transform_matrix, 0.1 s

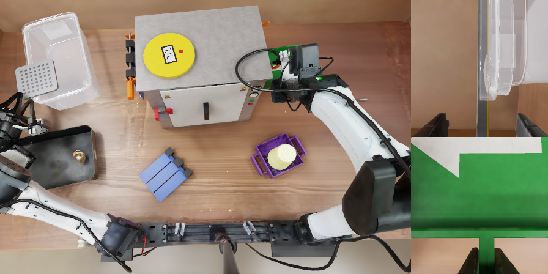R 420 -207 123, 49 -2 -87, 8 -99 6, 8. L 407 597 111, 98 -22 0, 0 0 -100, 45. Camera 64 30 783, 30 0 -96, -2 -100 -1
right matrix: 0.868 0.084 0.489 0.420 0.105 -0.994 -0.016 -0.207 0.485 0.065 -0.872 0.123; gripper: 0.008
left matrix: -0.216 0.003 0.976 0.407 -0.976 0.000 -0.216 0.597 -0.001 -1.000 0.003 0.111; gripper: 0.045

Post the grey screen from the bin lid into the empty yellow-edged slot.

right matrix: 0.877 0.085 0.472 0.416 0.105 -0.994 -0.016 -0.207 0.468 0.064 -0.881 0.116; gripper: 0.000
left matrix: -0.202 0.004 0.979 0.415 -0.979 -0.002 -0.202 0.601 0.001 -1.000 0.004 0.112; gripper: 0.044
